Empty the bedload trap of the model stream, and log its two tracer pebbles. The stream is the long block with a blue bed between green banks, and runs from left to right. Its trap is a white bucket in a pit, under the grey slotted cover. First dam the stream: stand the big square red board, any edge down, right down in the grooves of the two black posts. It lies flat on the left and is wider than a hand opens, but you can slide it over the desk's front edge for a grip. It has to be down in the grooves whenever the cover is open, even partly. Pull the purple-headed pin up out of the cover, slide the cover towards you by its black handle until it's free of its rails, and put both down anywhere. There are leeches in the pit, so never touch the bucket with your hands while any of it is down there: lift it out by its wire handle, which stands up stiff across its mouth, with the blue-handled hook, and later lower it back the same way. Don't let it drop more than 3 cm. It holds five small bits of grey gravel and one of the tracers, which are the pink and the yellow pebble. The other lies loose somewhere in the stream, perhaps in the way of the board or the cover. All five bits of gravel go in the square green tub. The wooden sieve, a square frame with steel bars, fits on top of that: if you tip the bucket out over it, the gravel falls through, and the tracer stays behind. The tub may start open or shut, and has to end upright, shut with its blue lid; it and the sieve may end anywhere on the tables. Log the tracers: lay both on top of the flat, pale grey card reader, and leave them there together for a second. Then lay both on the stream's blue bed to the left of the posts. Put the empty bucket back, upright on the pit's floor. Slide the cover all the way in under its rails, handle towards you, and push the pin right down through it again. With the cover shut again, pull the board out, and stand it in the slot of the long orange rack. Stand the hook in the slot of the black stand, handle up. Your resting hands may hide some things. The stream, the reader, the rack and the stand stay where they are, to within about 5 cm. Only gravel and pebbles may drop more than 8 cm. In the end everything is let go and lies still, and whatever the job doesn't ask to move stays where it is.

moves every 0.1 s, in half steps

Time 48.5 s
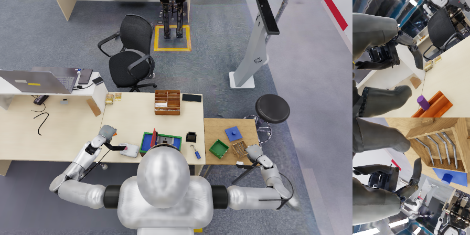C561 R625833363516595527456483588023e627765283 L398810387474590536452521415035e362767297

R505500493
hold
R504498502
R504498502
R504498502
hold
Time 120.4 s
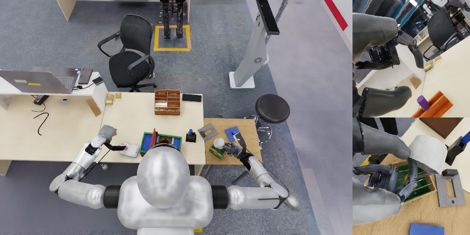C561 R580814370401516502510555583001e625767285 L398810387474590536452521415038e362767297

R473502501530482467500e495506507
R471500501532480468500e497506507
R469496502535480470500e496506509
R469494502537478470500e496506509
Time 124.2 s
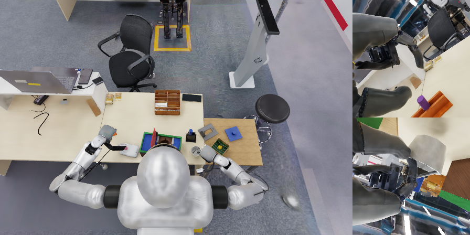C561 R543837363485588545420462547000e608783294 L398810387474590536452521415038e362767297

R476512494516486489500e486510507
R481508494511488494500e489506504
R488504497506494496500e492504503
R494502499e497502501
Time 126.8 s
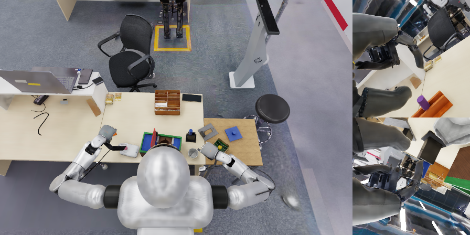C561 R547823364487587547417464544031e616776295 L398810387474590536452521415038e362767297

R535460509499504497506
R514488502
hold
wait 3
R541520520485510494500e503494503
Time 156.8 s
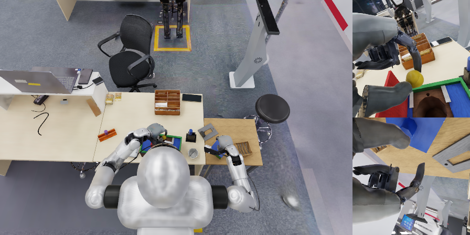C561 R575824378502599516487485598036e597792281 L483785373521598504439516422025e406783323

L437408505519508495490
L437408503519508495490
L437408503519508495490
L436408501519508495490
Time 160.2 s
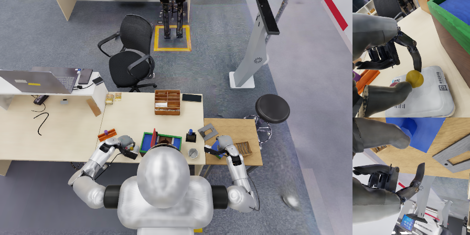C561 R575824378502599516487485598036e597792281 L426835373502600491436495423025e377780305

hold
L500510500
L500518500
L502518501
L502516501
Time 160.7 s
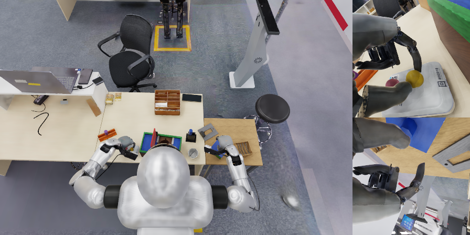C561 R575824378502599516487485598036e597792281 L425838373502600491436494423025e378780305

L502516501
L502512501e498492510
L504504502500502500520e494490508
L498504499499502502520
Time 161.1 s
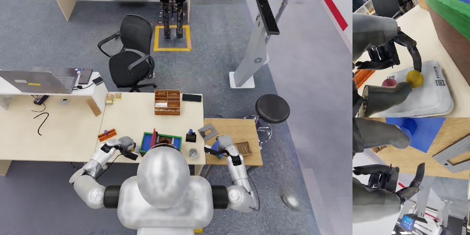C561 R575824378502599516487485598036e597792281 L426840373502600491435495424029e378780307

L498504499499500502513
hold
hold
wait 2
L500472500
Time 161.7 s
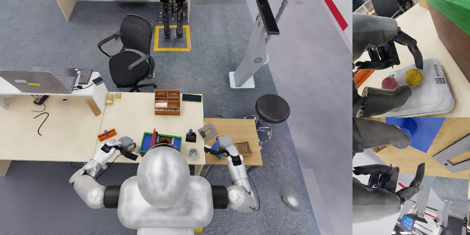C561 R575824378502599516487485598037e597792281 L426839372502600491435494424034e378780307

L500444500
L496458505
L496486505
L497496501
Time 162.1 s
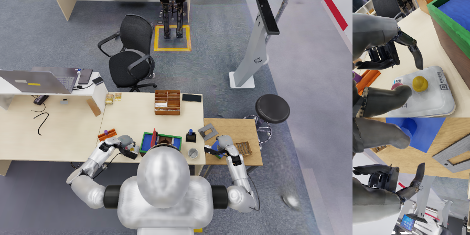C561 R575824378502599516487485598037e597792281 L426834372502600491435494424034e375778306

L497496501
L498498504
hold
hold
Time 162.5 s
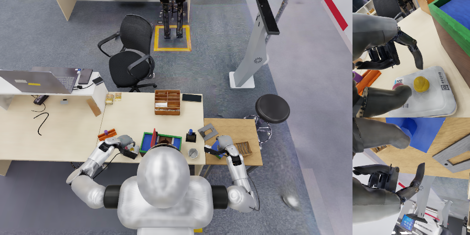C561 R575824378502599516487485598037e597792281 L425833373502600491435494424034e375777306

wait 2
L475498507501490498500e491496492
L429494517500470500500e475488478
L413498514499466502500e470484474
L451502502499482502500e483490484
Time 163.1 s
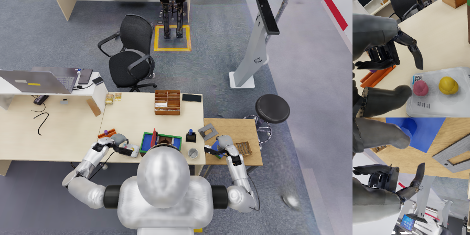C561 R575824378502599516487485598037e597792281 L415832376504600492448495415034e371776303

L486504496
hold
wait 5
L502508501
L504516500
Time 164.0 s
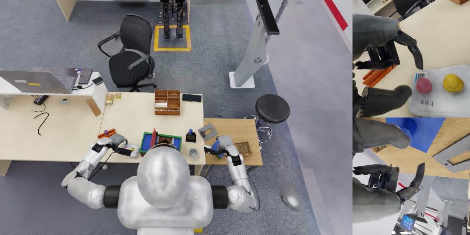C561 R575824378502599516487485598037e597792281 L413833376504600492450495413034e371776303

L505524498
L503530499
L503520499
L503518499
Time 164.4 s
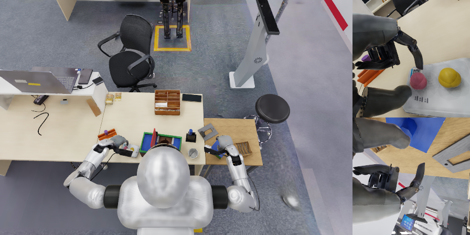C561 R575824378502599516487485598037e597792281 L413838375504600492450495413035e373777303

L502524501
L503520499
L504506500500502500462
L502500501500502500462
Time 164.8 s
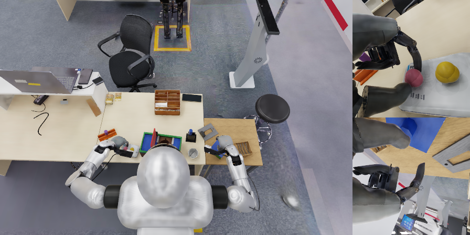C561 R575824378502599516487485598037e597792281 L414841375504600492450494414027e374778303

L501500503502500501478
L501500503502500501478
L502500501500500500478
L516462503502506501490
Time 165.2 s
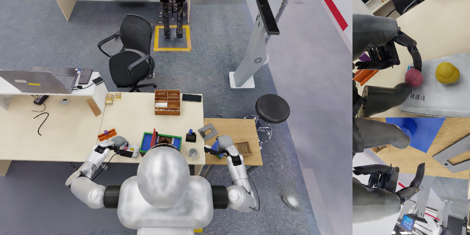C561 R575824378502599516487485598037e597792281 L414839375503600492449494414027e374778304

L530424507504512500490
L554418521513520501490
L574430526516528503490
L589436526516532503490
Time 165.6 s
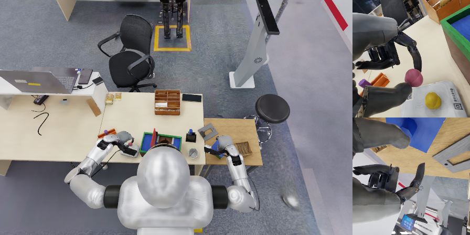C561 R575824378502599516487485598037e597792281 L427825378501600499436500423027e374775308

L588436528516532503490
L589434526517532501490
L589434526519532502490
L554460517512518503490
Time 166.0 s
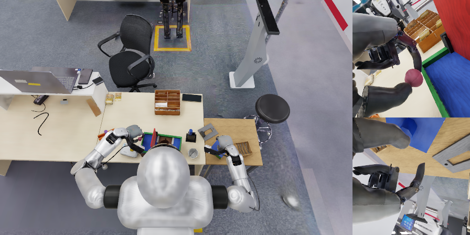C561 R575824378502599516487485598037e597792281 L444813382500600510421506439027e380774318

L518484508e502488516
Le493490506
L497498503
L497498503
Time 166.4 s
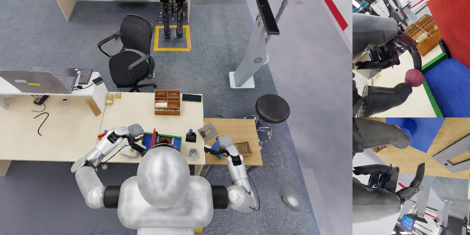C561 R575824378502599516487485598037e597792281 L445812383500599510420506441027e380772320

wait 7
L522512505503506499490e514500513
L561530516509520500490e540498537
L571532513512526503490e549496543
L541514507505516502490e529498524
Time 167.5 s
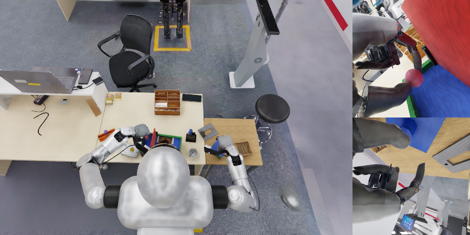C561 R575824378502599516487485598037e597792281 L454817385501599516414509450027e386772325

L510502502
hold
hold
hold
L502506501
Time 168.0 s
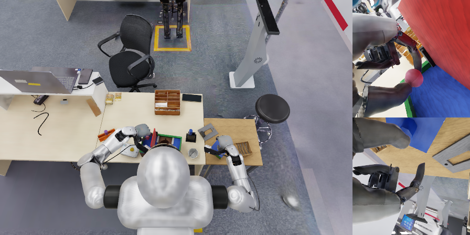C561 R575824378502599516487485598037e597792281 L455817386501599516413509451027e387772326

L502512501
L501516498
L502520496
L502520496
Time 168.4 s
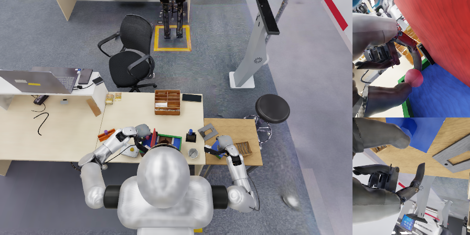C561 R575824378502599516487485598037e597792281 L455819386501599517413509451027e388773326

L502520496e499492506
L502514496500500500518e497490507
L497502501501500503518
L497500501500500500514
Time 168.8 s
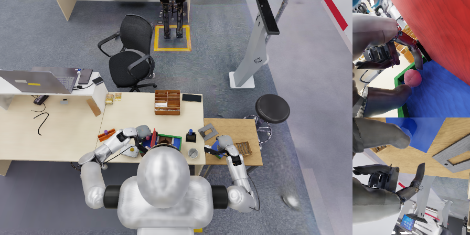C561 R575824378502599516487485598037e597792281 L455822386501599517413509452034e388772327

hold
hold
hold
hold
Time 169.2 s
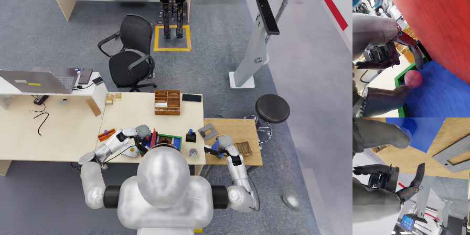C561 R575824378502599516487485598037e597792281 L455822386501599517413509451035e387771327

L495470496
L492440494498498499500
L466434492501490498500
L446446483499486497500
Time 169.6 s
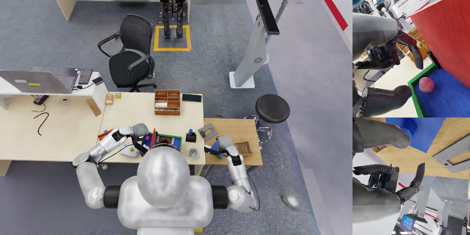C561 R575824378502599516487485598037e597792281 L451811384501599515415509448035e381768325

L435456474495486496500
L437458475495486496500
L461478485499490497500
L486496496
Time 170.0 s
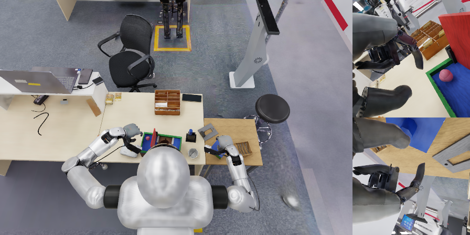C561 R575824378502599516487485598037e597792281 L441805380503599513420510441035e372765319

hold
hold
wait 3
L481532498491492500500e500510489
L439608484474474500500e500534465
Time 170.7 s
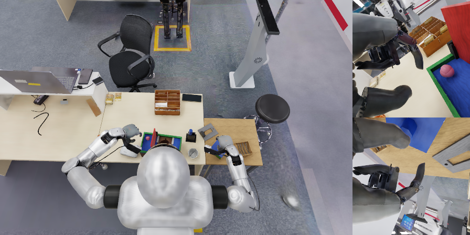C561 R575824378502599516487485598037e597792281 L437810380503600509423508437035e372766317

L407666457461460500500e502550442
L419648445464466502500e499542447
L464570467484486502500e500518474
L493514490
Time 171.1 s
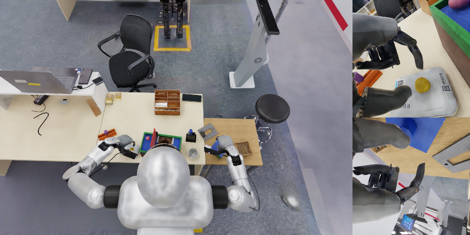C561 R575824378502599516487485598037e597792281 L425832373502600491436494424035e372773309

hold
hold
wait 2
L500512500
L500524500
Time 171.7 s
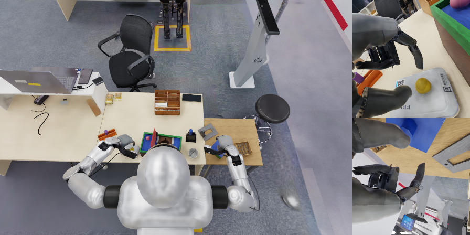C561 R575824378502599516487485598037e597792281 L425833373502600492436495424035e372773309

L503528499
L503528497
L503530497
L502528496
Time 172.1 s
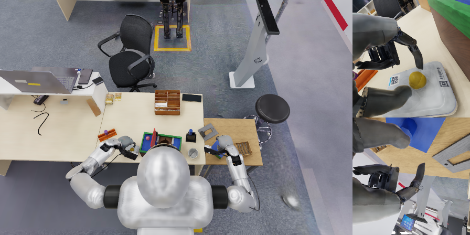C561 R575824378502599516487485598037e597792281 L425839373502600492436495424035e374775309

L503516497498500499462
L503506499498500499462
L503502499498500499478
L501500498500500500478
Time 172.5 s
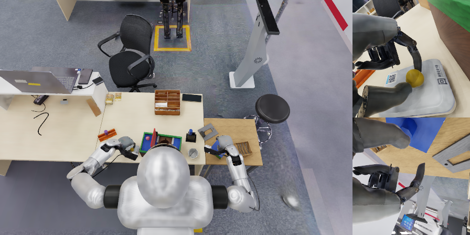C561 R575824378502599516487485598037e597792281 L425840373502600492436495424026e375776310

L501500498500500500478
L511460500500502500490
L519420502500504500490
L535400509503508499490
